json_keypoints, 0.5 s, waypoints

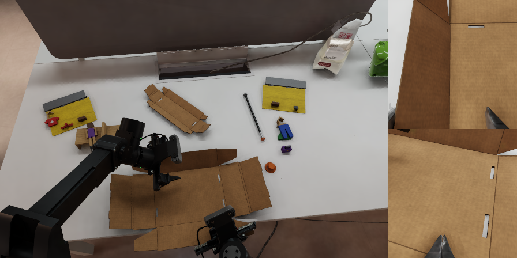R 302 -64 12, 82 28 -50, 31 -95 -2, 0. L 453 40 46, 6 -72 -69, -100 -6 -2, 76. Camera 164 0 748, 51 -3 -86, -6 -100 0
{"right": {"points": [203.2, -98.0, 71.8, 298.4, -54.9, 12.0, 304.7, -73.9, 11.6]}, "left": {"points": [445.9, 126.4, 129.5, 404.5, 37.4, 45.3, 500.5, 43.0, 47.1]}}

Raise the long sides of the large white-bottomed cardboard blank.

{"right": {"points": [202.0, -99.9, 68.5, 295.5, -57.0, 5.9, 302.0, -76.0, 5.7]}, "left": {"points": [441.8, 123.4, 131.9, 422.8, 37.0, 47.2, 472.4, 40.2, 47.3]}}
